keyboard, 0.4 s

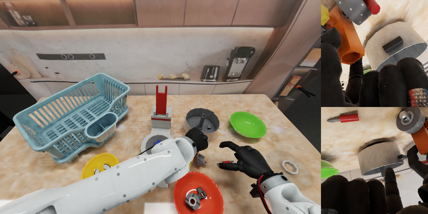R 239 510 225, -72 63 30, -35 5 -94, 63, tips -26 -115 192, -20 -186 191, -10 -141 106, 3 -138 95, 18 -131 88. L 147 536 265, 20 97 -12, 54 -1 84, 25, tips -4 135 182, -2 172 178, -14 141 92, 4 140 85, 17 139 82. Camera 615, 0 71 70, 100 0 0

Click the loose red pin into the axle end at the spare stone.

R> d9 f9 w6 k2 q6 l14 z2 L> x19
